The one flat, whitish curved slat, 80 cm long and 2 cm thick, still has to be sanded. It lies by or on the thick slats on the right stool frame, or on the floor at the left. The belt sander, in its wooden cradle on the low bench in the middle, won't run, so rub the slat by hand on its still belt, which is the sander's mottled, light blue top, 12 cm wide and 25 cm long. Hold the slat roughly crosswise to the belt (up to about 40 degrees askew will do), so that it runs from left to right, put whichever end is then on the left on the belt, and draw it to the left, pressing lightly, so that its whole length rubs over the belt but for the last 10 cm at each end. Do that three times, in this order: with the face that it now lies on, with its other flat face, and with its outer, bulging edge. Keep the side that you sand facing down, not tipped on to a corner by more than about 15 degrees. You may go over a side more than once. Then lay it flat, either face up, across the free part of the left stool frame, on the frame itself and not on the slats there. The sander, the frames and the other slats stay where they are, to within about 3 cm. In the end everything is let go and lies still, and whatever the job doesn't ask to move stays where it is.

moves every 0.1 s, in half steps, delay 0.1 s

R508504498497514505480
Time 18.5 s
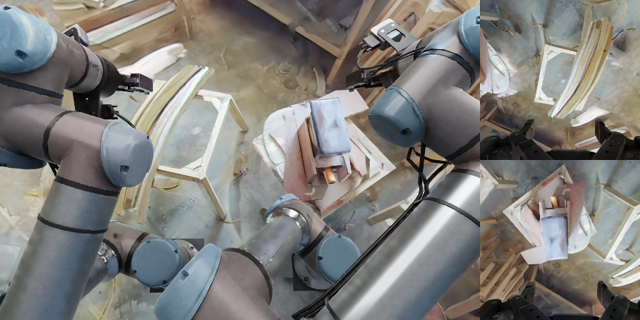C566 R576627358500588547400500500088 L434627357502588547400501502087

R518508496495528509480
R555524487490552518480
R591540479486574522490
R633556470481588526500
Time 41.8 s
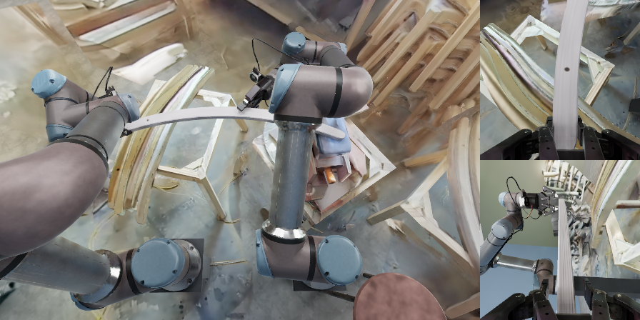C566 R497704391431505428499600508052 L397706377522596514536506407035

R491496491500500500477
R496496495500500500478
R497496496500500500462
R498496499502500501463
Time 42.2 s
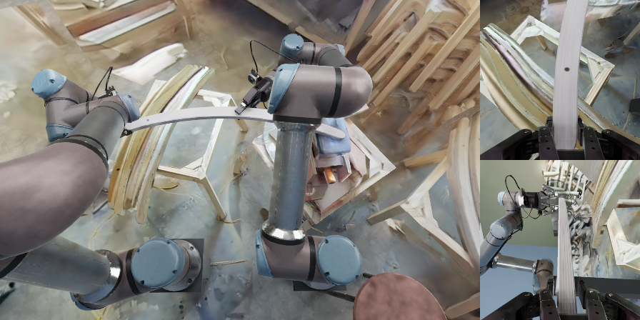C566 R496704390431505428499600507030 L397706377522596514536506407035

R498496499502500501471
R500498500502500501472
R500498500500500500477
R500498500500500500477
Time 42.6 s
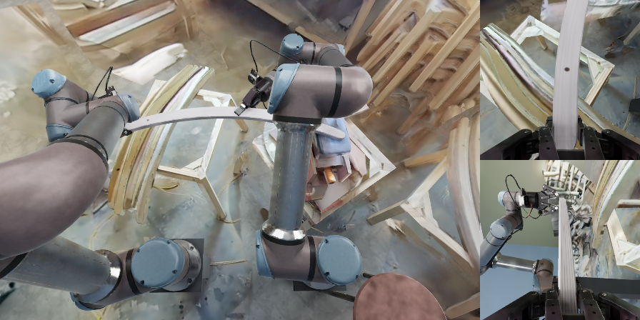C566 R496704390431505428499600508024 L397706377522596514536506407035

R500498500500500500477
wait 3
L500498500498500499529
L500498500498500499529
L494494499498500499529
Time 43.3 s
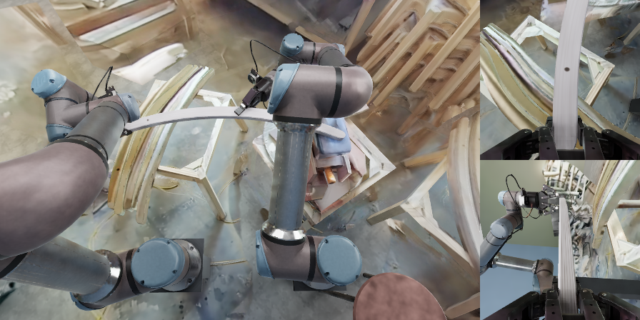C566 R496704389431505428499600508024 L397706377522597514536506407035

L490492497500500500529
L468470487500500500526
L449452477500500500511
R507476499510504503490 L449444477500502500500
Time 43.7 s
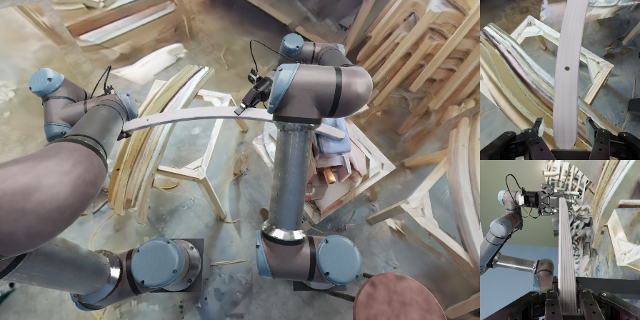C566 R496703389431505428499600508024 L395704377522596514536505407064

R514450499521506507490 L454444480500506500500
R549416494539508508490 L475450487500510500500
R578392490555510507490 L494454494501512498500
R619384483566508504490 L519460503501514498500
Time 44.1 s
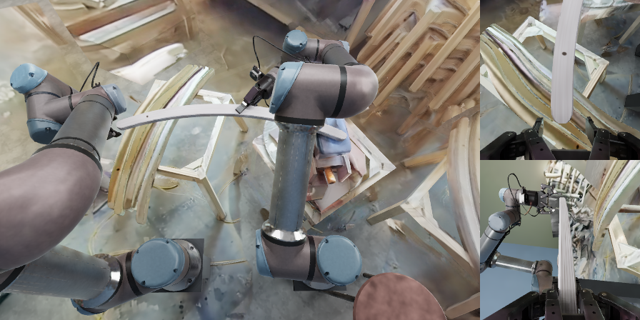C566 R499697389429510431497598518024 L390698374523596513534505406063

R651384477575506500490 L539466512499514497500
R676396473577504496490 L560472519499516497500
R693408471577502492490 L575476525499516497500
R704422468576500489490 L589480528499516497500
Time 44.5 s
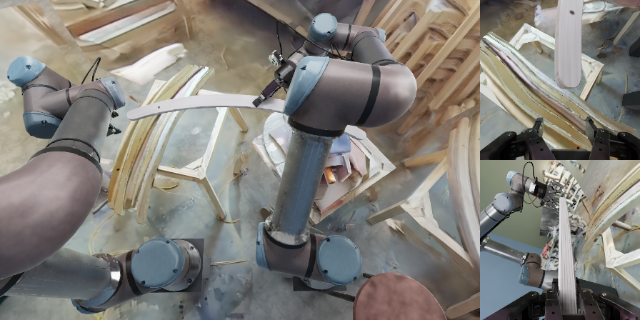C566 R517683387427530439497588547024 L395694376525596511528504404063

R711432467575500488490 L597480530499516497500
R716444467576500486490 L608482531499516497500
R720452467574500485490 L615482531499516497500
R722462468576500486490 L622482530499516497500
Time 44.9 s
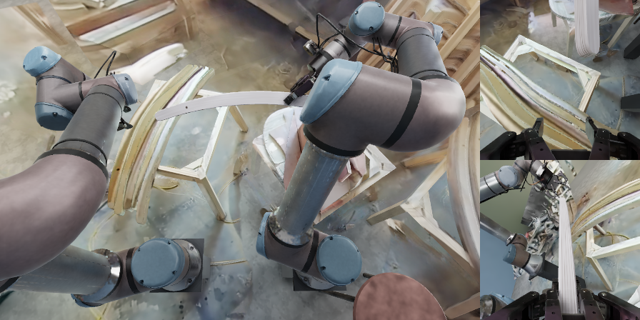C566 R542675383429551452501569572024 L407692380527596509521503402063

R725468467575500488490 L630482529499516497500
R725476467576500489490 L635482528499516497500
R725482467578500490490 L642482527499516497500
R725488467579502493490 L648480526499518497500
